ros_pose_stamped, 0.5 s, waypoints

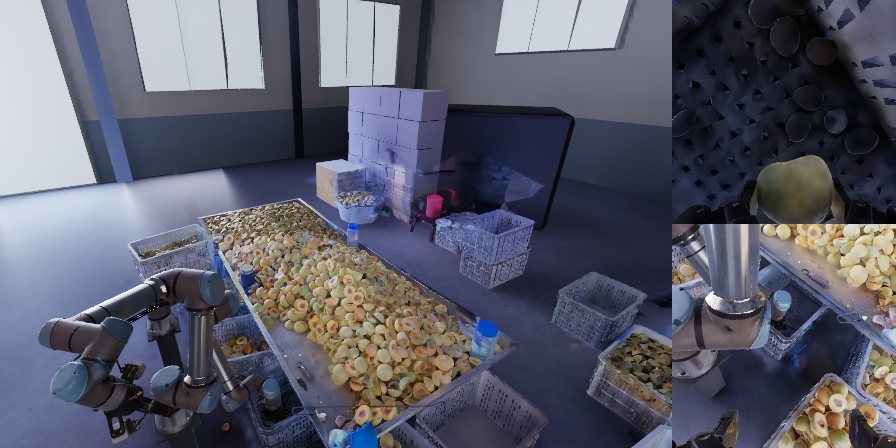R -8 -600 786, 45 19 -87, 65 -74 17, 87. L 415 -282 56, 8 16 -98, -82 57 2, 61. Camera 106 -1429 1685, 45 79 -41, 87 -50 0
right_pose: {position: {x: -0.0080, y: -0.5999, z: 0.7856}, orientation: {x: -0.899, y: -0.359, z: -0.252, w: 0.005}}
right_gripper: {position: 0.0870}
left_pose: {position: {x: 0.4146, y: -0.2818, z: 0.0559}, orientation: {x: -0.463, y: 0.882, z: 0.051, w: 0.074}}
left_gripper: {position: 0.0609}

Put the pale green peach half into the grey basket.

right_gripper: {position: 0.0876}
left_pose: {position: {x: 0.4164, y: -0.2765, z: 0.0469}, orientation: {x: -0.466, y: 0.879, z: 0.056, w: 0.079}}
left_gripper: {position: 0.0603}
